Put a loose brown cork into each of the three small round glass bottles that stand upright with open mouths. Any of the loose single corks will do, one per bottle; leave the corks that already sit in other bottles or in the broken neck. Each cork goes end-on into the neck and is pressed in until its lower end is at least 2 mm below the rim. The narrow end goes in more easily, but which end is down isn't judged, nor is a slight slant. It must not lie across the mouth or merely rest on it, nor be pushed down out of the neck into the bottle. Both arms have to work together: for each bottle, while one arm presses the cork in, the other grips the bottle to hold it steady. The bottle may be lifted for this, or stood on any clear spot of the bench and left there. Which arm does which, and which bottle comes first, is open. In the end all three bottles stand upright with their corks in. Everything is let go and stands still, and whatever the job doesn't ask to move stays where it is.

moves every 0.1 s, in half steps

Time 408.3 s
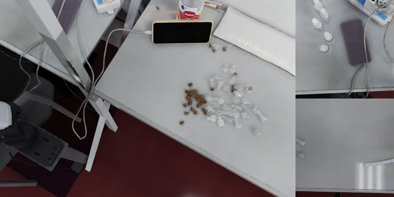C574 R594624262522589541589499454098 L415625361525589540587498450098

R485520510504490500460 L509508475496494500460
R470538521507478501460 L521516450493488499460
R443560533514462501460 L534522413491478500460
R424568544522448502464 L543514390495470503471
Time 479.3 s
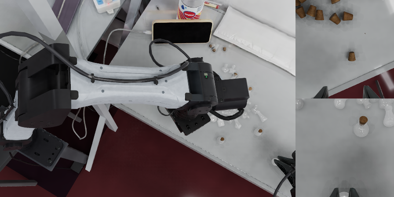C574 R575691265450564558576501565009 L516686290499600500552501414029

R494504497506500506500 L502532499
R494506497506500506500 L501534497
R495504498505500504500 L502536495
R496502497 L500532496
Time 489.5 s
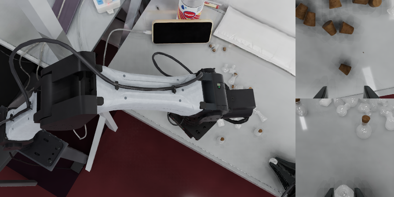C574 R575696264441544568576501565016 L519693288493600500564504423029

L516464512504624495500
L516464512504624495500
L516464512504624495500
L516464512503624496500
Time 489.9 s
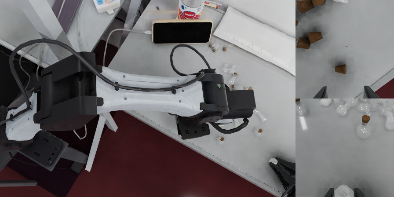C574 R575696264441544568576501565016 L519693289493600502511502401029

L517462514503624496500
L518462513503624496500
L518464513504624498500
L516466512504624498500
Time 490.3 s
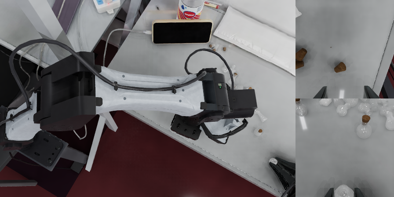C574 R575696264441544568576501565016 L518691290492600503455499411029

L516468509504624498500
L516472509502624499500
L515474508502624499500
L516486505504598498500
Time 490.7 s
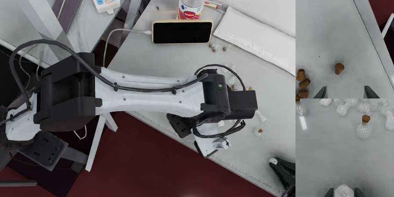C574 R575696264441544568576501565016 L518691290492600505414496450029

L514498501503570496500
L511498503503542496500
L502496504504524498500
L501492506504514498500
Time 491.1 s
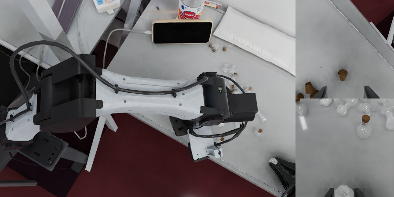C574 R575696264441544568576501565016 L520692290494600506405496469029

L501490506504508498500
L503488505504506498500
L503488505504506498500
L505488504
